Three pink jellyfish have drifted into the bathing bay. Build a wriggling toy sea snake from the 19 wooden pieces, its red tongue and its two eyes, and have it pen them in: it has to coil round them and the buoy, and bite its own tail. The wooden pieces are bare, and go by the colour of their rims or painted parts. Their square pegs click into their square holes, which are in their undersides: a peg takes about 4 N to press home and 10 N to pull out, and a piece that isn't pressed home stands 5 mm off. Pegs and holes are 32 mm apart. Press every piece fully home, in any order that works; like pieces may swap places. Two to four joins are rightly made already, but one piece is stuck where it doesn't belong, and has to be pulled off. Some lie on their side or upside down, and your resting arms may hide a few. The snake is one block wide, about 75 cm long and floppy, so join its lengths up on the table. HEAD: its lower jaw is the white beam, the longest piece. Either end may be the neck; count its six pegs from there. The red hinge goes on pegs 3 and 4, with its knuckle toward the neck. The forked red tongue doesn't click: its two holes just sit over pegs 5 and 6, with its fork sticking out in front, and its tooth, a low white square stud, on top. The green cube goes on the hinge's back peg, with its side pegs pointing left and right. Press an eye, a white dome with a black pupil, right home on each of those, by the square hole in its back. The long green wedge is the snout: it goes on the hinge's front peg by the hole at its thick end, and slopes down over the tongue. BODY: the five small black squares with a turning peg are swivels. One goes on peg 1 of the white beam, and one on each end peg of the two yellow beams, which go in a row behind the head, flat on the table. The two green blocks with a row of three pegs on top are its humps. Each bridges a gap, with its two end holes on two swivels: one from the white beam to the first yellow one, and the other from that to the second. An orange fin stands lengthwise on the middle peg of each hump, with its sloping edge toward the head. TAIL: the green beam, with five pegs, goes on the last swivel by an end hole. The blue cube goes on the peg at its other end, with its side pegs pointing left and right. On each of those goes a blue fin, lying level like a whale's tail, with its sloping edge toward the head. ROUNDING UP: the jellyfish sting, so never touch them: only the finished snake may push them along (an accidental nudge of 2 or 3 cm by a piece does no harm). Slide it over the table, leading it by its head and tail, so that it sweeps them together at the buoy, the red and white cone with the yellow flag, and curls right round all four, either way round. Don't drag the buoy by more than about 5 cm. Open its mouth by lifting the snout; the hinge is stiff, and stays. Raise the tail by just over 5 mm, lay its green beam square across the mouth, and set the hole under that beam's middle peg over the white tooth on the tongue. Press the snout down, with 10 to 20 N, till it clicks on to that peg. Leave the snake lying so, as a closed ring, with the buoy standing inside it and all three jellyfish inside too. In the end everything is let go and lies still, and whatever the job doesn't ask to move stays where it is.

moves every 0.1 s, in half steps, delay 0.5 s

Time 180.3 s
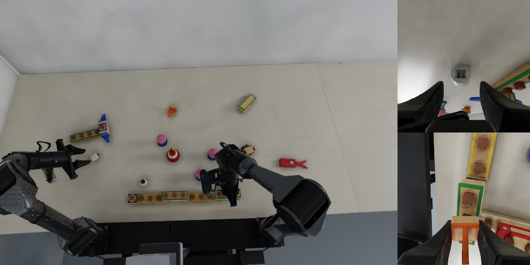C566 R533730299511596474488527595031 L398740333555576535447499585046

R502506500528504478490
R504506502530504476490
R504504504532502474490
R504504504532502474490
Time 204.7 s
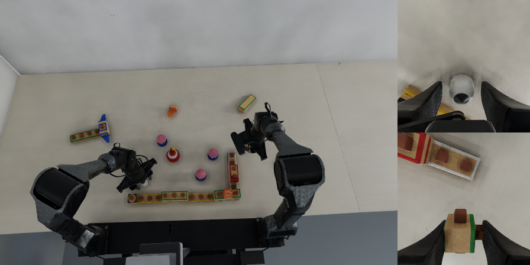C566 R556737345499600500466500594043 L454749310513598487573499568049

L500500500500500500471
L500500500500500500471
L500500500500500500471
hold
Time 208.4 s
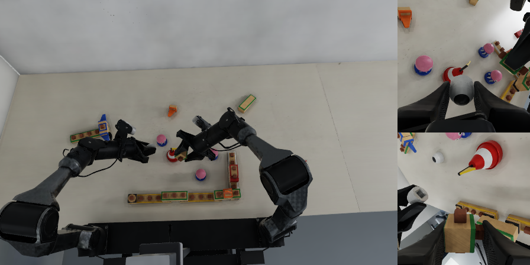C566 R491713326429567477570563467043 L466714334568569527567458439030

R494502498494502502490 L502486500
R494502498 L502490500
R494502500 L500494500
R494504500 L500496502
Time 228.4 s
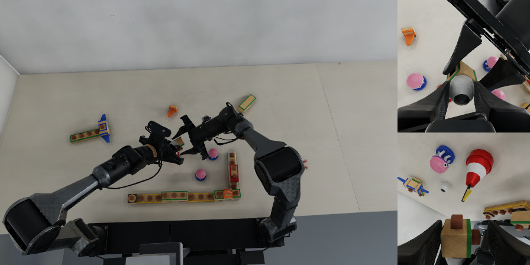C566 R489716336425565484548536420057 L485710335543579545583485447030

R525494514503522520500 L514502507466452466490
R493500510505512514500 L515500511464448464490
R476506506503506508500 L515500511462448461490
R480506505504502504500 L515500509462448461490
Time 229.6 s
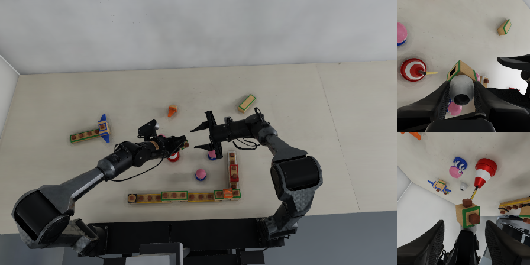C566 R503711341415553501525541412052 L489713336551577539577439520030

L508498505485482487490
L506498502491490491490
L506498500494496496490
L504498500
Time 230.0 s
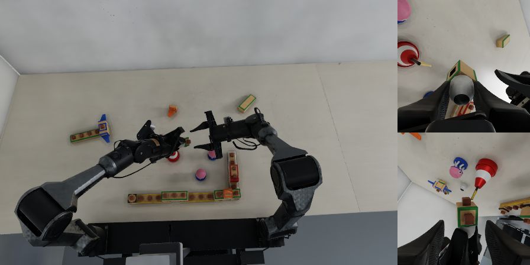C566 R503711341415552501525541412052 L491713338553575539560434545030

L504498500
L504498500
L504498498
hold
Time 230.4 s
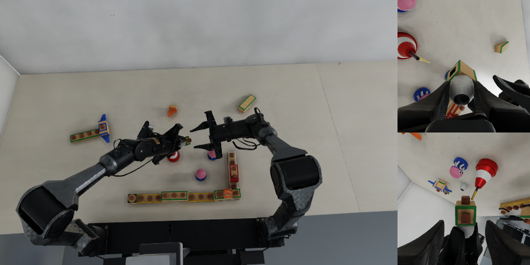C566 R503711341415552501524541412052 L492713339555574539551434555030

hold
hold
hold
hold
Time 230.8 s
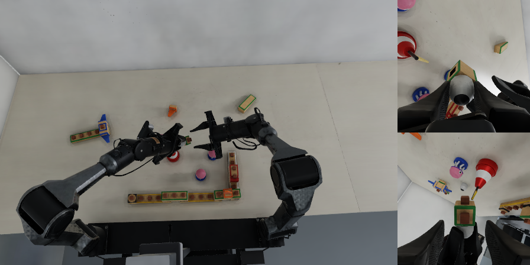C566 R503711341415552501524541412052 L492712339555574539550434555030

hold
R486510499
R472518500496498502500
R462524501
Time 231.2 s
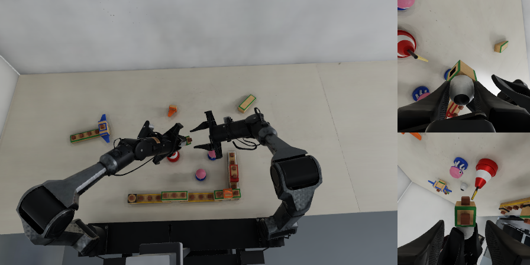C566 R503711341415552501524541412052 L492712339555574538551434556030

R460524505
R469514510
R477508513
R487502513506502498500
R493498512
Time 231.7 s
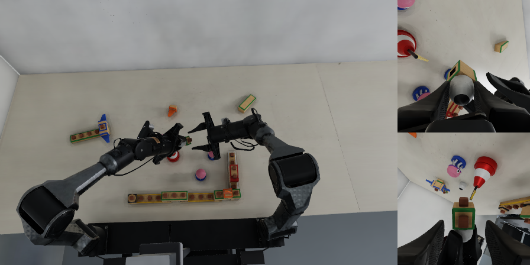C566 R500713340414552498525539412052 L492712339555574538551434556030

R497498512
R499496512
R499496510
R497496510
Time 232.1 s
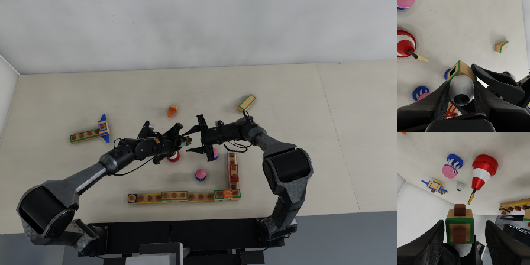C566 R495717340414551497525538411052 L492712339555574538551434556030

R499498508504502500460
R500498506502500500460
R500498502500500500464
R500498500500500500469
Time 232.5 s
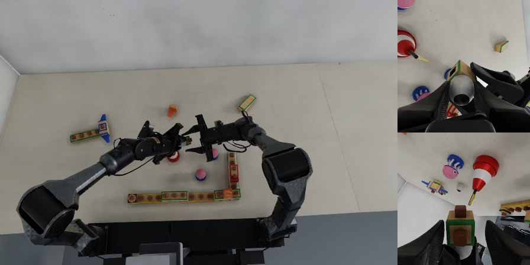C566 R495717340414552498526539411052 L492712339555574538551434556030

R500498500500500500469
R500500500500500500469
hold
hold
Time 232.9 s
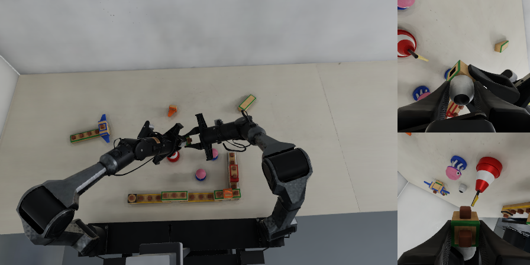C566 R495716341415552499525540412031 L492712339555574538551434556030

hold
hold
L500500502500498500516
L500500502500498500516
L500500502500500500513
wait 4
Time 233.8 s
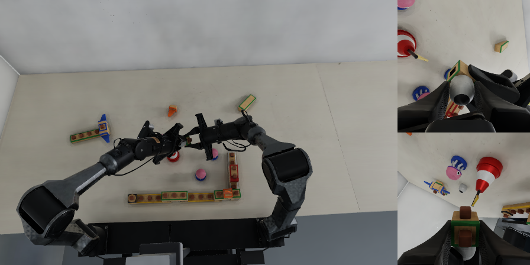C566 R495716341415552499525540412031 L492712339555574538550434556038

hold
hold
L491486491
L479470485
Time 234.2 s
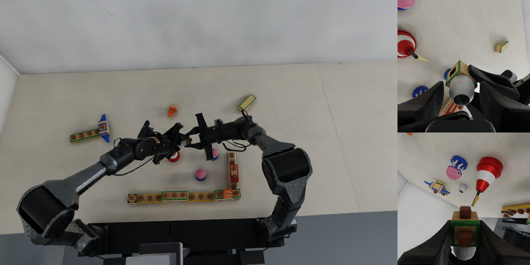C566 R495716341415552499525540412031 L492712339555574538551434556045

R498498498508494499490 L457470485499506510500
R498498496514488499490 L437478488499512520500
R496498494528478498490 L422518503496526536500
R497498490538470497490 L417546519493536546500
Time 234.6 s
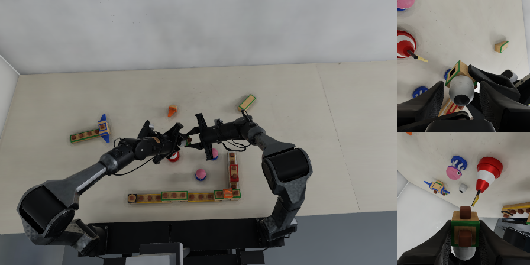C566 R495716341415552499525540412031 L492712339555574538551434555045

R495498486548462497490 L406566526489544551500
R495496484554456496490 L398580523484546553500
R493494484560452496490 L387578517478548553500
R493492484562452498490 L379574510475550550500
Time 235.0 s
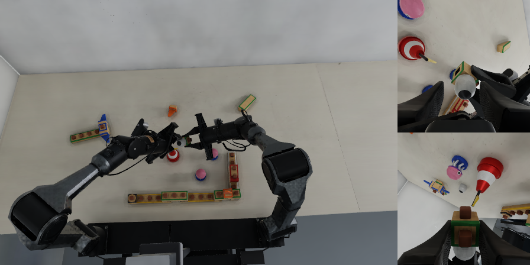C566 R495716341415552499528543414031 L486709338552578535557438554045

R495492484562450498490 L374568502469548544500
R495492486562450498490 L372562497465546540500
R497492488562450500490 L384550490466540532500
R497490488562448500490 L397542485468534526500
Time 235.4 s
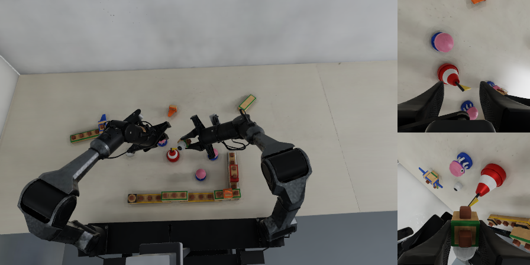C566 R494717340416555495544561434031 L471719342535591520582459540045

R497490488560448500490 L421538481475526518500
R497490486560448500490 L439540482479518513500
R497490484560446502490 L463540484485510507500
R497490486560446502490 L481538487492506505500
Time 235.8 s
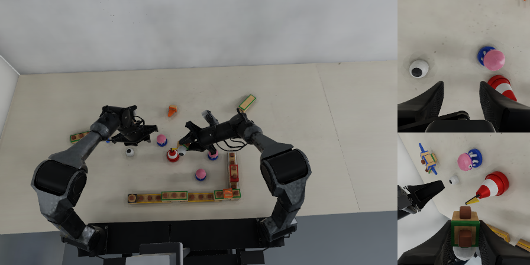C566 R493717338419558492557576470031 L451730345515599499597485521045

R497490486560446502490 L491524489
R497488486558444502490 L493514489
R499488488558444502490 L495508492
R499488488558444504490 L495506492
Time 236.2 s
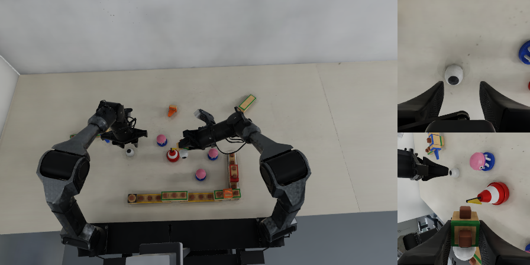C566 R493716337422561489560579512031 L439737343505599485600496508045

R499490486556444504490 L495504492
R499490486556442504490 L495504492
R499488486556442504490 L496504494
R499488486556442504490 L498502496
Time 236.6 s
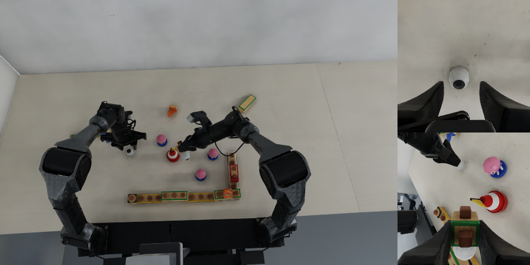C566 R492716335425565486551569551031 L437740342504598482600497506045

R499488488554442504490
R501488490552442503490
R501490490546448503490
R501490490540454503490
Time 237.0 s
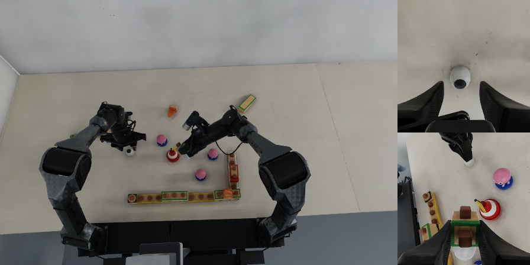C566 R492716334429568485530550582031 L437741342503598482600498506045

R501490490532462502490
R501490492528466502490
R501490492522472503490
R501490492518476503490
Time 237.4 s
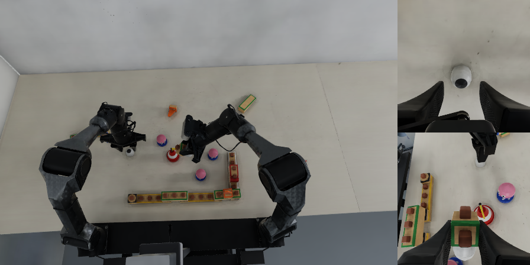C566 R491715333433572484502524597031 L437741341503598481600498505045

R501490492512484503490
R501490492508490501490
R501490492504494500490
R500490494502494500490
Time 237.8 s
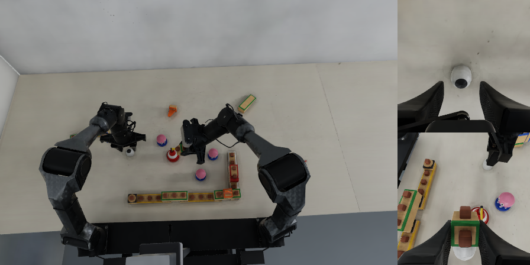C566 R491715333435574483483507598031 L437741341503598481600498505045

R500492494
R498492494
R500494496
R500496498
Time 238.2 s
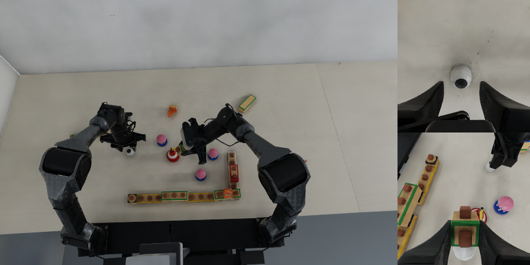C566 R492714332436575483476502597031 L437741341503598481600498505045

R500498498
hold
hold
hold
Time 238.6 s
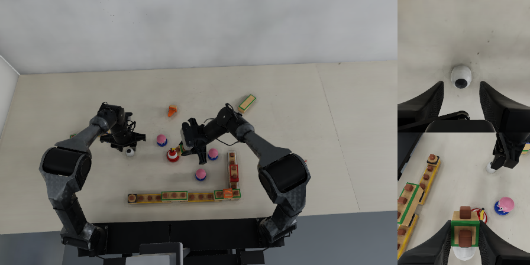C566 R492714332436575482475501597031 L437741341503598481600498505045

hold
L498514500
L498530500500498500500
L500540496
L503546492
L502538494
L502528496
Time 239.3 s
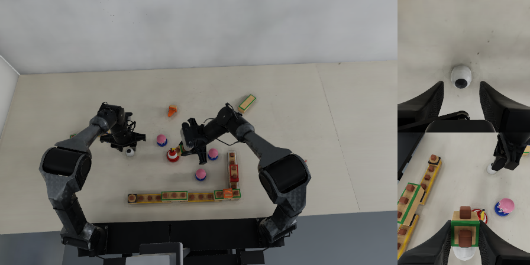C566 R491713332436575482474501597031 L437741341503598481600498505045

L502518498
L502510498
L502506498
L502506496
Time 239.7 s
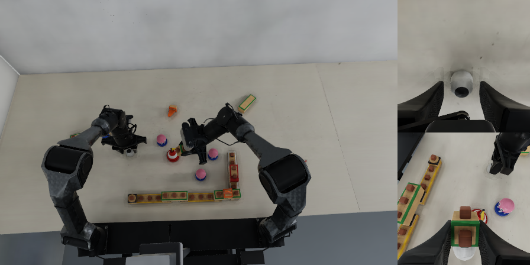C566 R491713332436575482474501597031 L437747341503598482600498506045

L502506496
L502506496
L502504498498500500460
L500504498498500500460
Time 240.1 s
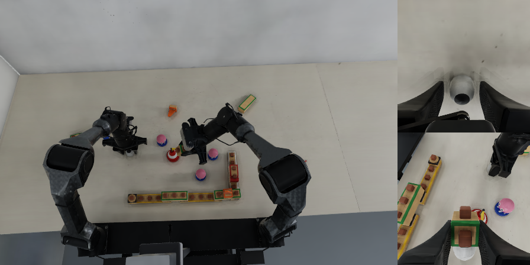C566 R492713332436575482474501597031 L437749341503598482600498506045

L500502500500500500470
L500502500500500500471
L500500500500500500471
L500500500500500500471
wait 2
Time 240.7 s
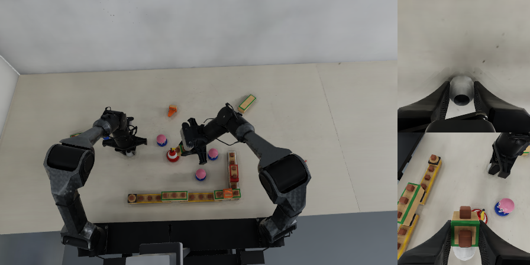C566 R492713332436575482474501597031 L436749340503598482600498506030

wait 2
R502504502494508500490 L500480502
R506508506486514501490 L500460504504498500490
R509516509474524500490 L502458524522494503490
R511522509464534500490 L503460542540488507490
R513530509452542499490 L512472559556484504490
R513534511446546498490 L519480571568482499490
R513530511448544501490 L537472571573484489490
R513528509452540501490 L549462569574488479490
R512522507460532501490 L568448557570492469490
R510520507466528500490 L581436545567496460490
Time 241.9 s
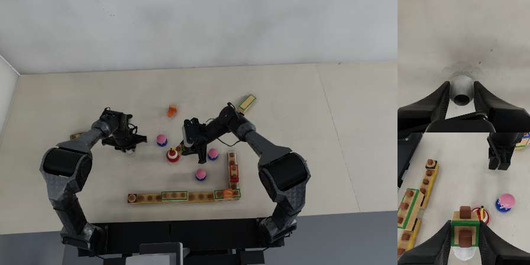C566 R492714333434573481485511598031 L437745343501600493599500510030

R508516505472522500490 L597424524561502450490
R506516504474520500490 L608414509556506442490
R506512502482514501490 L613406485548512437490
R504510500488508501490 L614400470541516433490
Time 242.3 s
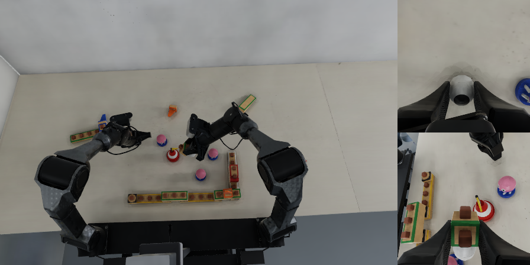C566 R494718335430568479507536593031 L442744353505595529598489518030

R504508498492504499490 L610398447531520430490
R502508498492504499490 L607398433523524427490
R502508498492504499490 L589406428516524435490
R504508498494504500490 L575412427512524443490
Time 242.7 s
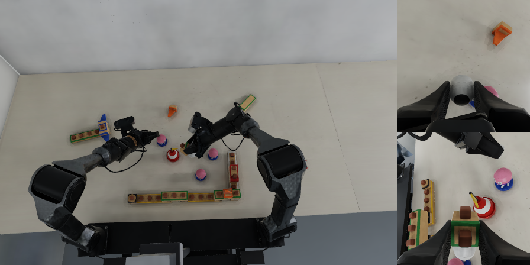C566 R495720336427565479516547587031 L457736355528578556591460510030

R502506498494504500490 L556424436509520455490
R502504500 L546434443507518460490
L533444454504516468490
L527450462504514474490
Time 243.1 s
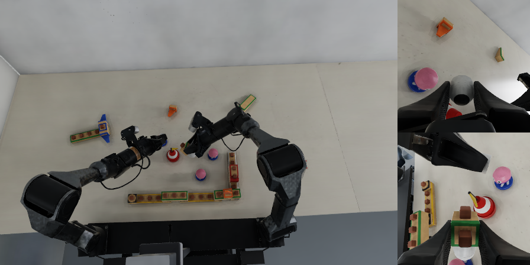C566 R495720336427565479518548586031 L475723347558553562570428495030

L518460475505510482490
L511470487507506490490
L506478494506502494490
L504480496506502496490
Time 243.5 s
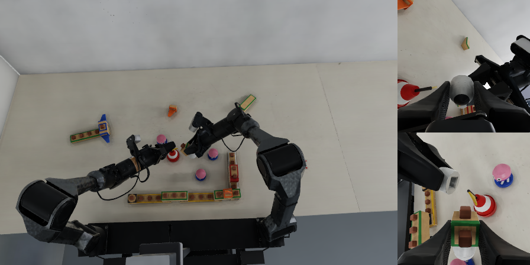C566 R496721336427565478519550584031 L484714336575535556549414488030

L504480498506502496490
L502480500506500496490
L502484500504500496490
L502490500
